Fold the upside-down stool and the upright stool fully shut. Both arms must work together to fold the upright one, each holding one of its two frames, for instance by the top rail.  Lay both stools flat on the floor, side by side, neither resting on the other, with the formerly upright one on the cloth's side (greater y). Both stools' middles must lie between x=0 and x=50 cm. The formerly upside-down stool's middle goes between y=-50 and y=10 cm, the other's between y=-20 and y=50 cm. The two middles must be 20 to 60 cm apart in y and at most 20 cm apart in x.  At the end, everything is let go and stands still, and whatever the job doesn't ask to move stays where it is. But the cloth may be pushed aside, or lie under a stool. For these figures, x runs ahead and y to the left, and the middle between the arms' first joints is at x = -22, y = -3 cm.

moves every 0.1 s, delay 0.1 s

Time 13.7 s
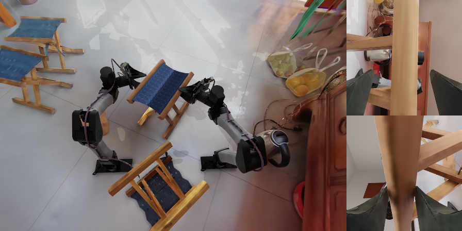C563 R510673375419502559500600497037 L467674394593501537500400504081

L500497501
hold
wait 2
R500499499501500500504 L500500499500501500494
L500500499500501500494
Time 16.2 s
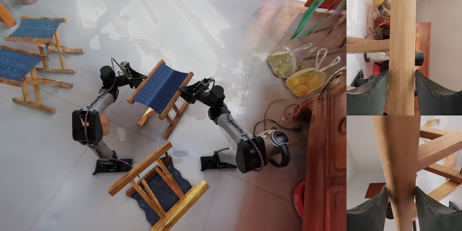C563 R510673375419502559500600496037 L468673394593501537500400503037

R496494502 L503492498
R493488504 L506486496
R488477509 L512476492
R482469513 L517467488
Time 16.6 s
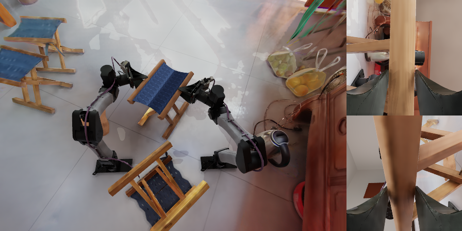C563 R510672375419503559501600497037 L468672394593502536501400503037

R477465516 L522461484
R474470519 L524459483
R474482520 L521463484501497498500
R477491520497501499504 L517467486501496498500
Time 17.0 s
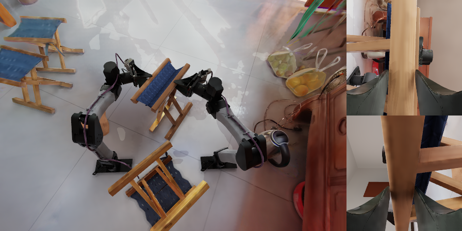C563 R504660378419500558500600500033 L476666390594504533503400504037

R481495519497501499500 L512467489502495497500
R483496518497502499504 L508467492503495497500
R484496515 L506468492503495497500
R484498512 L508471489502497497500
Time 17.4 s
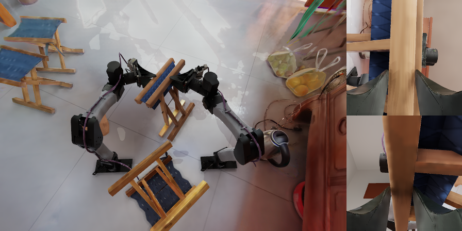C563 R499657382419502559501600498031 L481663388594505534503400504037

R485497511 L508474488501498497500
R486496511 L507477489501498497500
R487494510 L506478490501498497500
R487492510 L505478490501498497504
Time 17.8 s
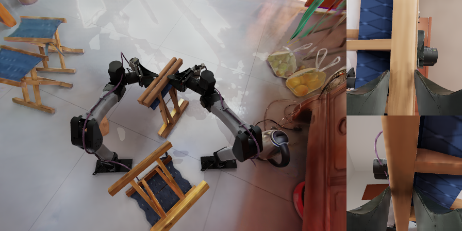C563 R496658384419503559502600498031 L484661387594504535503400504035

R489492508 L503479491502498497500
R490492506 L503480489501499497500
R490493504 L504481488
R490493503 L504482487501501497500
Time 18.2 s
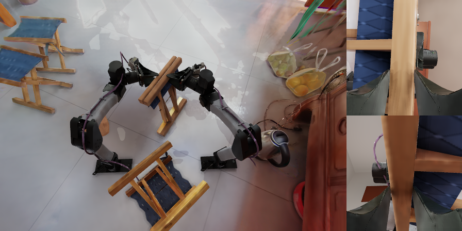C563 R496658385420504560503600498031 L484660388592504538503400504034

R490494503 L504482487501501497500
R490494503 L504482487501502497500
R491496502 L504484486501503498500
R491498502 L505487486500504498500
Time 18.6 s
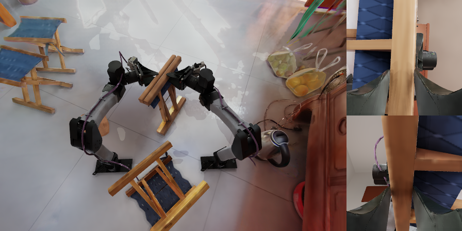C563 R496657386420503560502600498031 L483658388591503541502400503034

R492500501 L505489487500504498500
R492501500 L506490487500505498500
R493501500498498501500 L506491487501505498500
R493501500498498501500 L506491487501505499500
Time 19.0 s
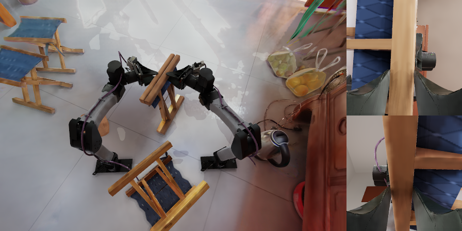C563 R495656386421503561502600499031 L483658388591503541502400504034

R493501500498498501500 L506491487501505499500
R493501500498498501500 L506491487501505499500
R493501500 L506491487501505499500
R493501500 L506490487501505498500
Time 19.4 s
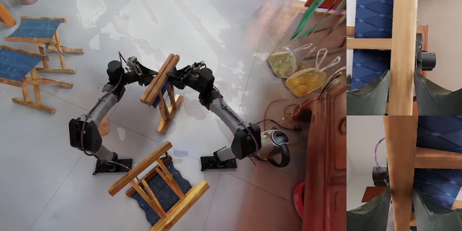C563 R495656387421503561502600498031 L483658388591504541502400504034

R493500499 L506490487502505498500
R493500499 L506491487501505499500
R493500499 L506491487502505499500
R494501499 L506491487502505499500
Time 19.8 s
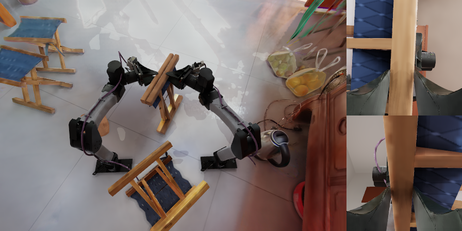C563 R495656387421503561502600498031 L483658388591503541502400505034

R494501499 L506492487502505499500
R494501499 L506492488502505499500
R494501499 L506492488502505499500
R494501498 L506492488502505499500
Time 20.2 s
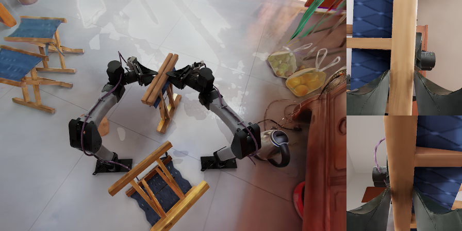C563 R495656387421503561502600498031 L483657388591503541502400504034

R494501498 L506493488502505499500
R494501498 L506492488502505499500
R494501498 L506492488502505499500
R494501498498498501500 L505495490502503499514
R494501498498498501500 L504497491502502499509
R496501499 L501501495502500499500
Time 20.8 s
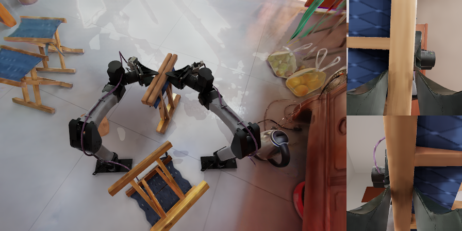C563 R494657387420503560502600498031 L484657386592503540501400504041

L497505501
L497506500
L497507500
L497507500
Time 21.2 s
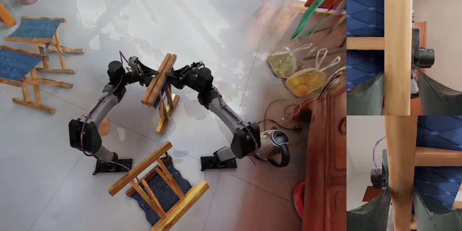C563 R494656387420503560502600498031 L485656386592501539500400502044

L497507500
L497507500
L497507500
L498506500
L498504500
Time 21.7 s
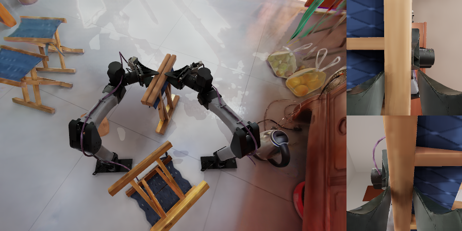C563 R493657387420503559502600497031 L484657386591501540500400503043

R501498499 L499503501
R501498499 L499503501
R501498500 L499503501
R501498500 L499503501
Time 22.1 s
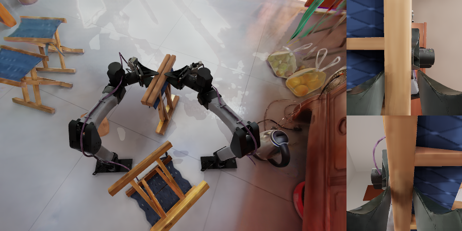C563 R493657387419503559502600497031 L484657386591501540500400502043

L499503501
L499503501
L499503501
L499502501
L500502501
L500502501
L500502501
L500502501
L500502501
L500502501
L500502501
L500502501
L500502501
L500502501
L500502501
R500499499500500500540 L500502501499499500460
R500499499500500500540 L500502501499499500460
R501503499501500498533 L500496501500499500467
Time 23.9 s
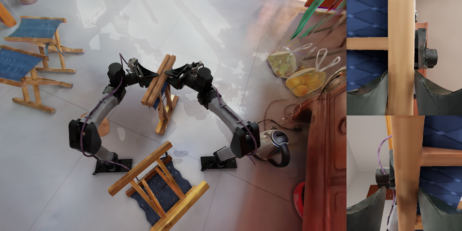C563 R493655386419501559499600496058 L484659385592502540501400503034

R500509500501500496509 L500491502501499499467
R500511501501500496505 L500491502501498499467
R500513502500500496500 L500490502
R500513502500500496500 L500491502
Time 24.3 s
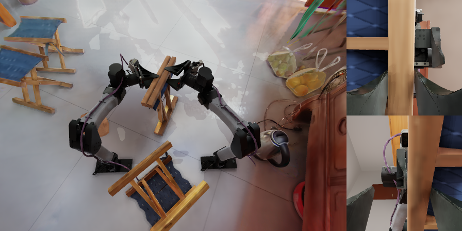C563 R493653386419500559498600497080 L484660385592503539502400503034

R500512502500500496500 L500491502
R511512494499500497500 L500491502
R523512486 L499491502
R519505474504500497500 L495485507501497498490
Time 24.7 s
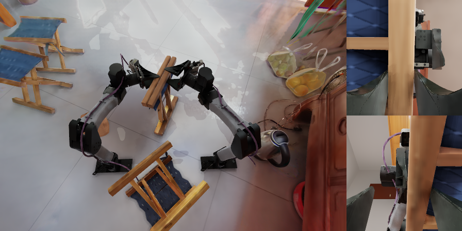C563 R495653383419500559499600499080 L485660385592503539502400504034

R511497467509500496500 L491480511501496498490
R504495472510500496500 L489479513502495499490
R497493471512501496500 L481478522503493499490
R492505475512502493500 L474473528506492499490
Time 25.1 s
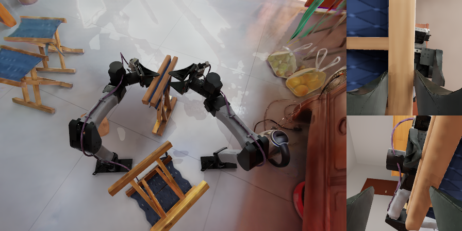C563 R498642370418489556498599516081 L484658388591506542502400509034

R489517485509504491500 L474472527507493499490
R490520487510505490500 L472472527508493501490
R489520485511506490500 L472470525509494502490
R490522488509506490500 L474473521510496502490
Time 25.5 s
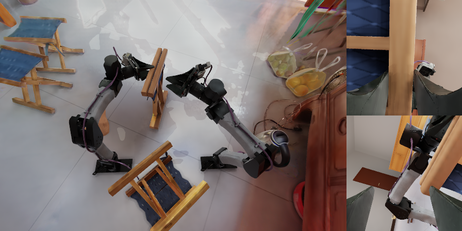C563 R496636359417482553500595532081 L477657399586508551503401512032

R490521487510506490500 L474473520511497503469
R489522486511507490500 L475476521510497504469
R488525489510506489500 L478476516510499504469
R489525488511507489500 L477475517513499507490
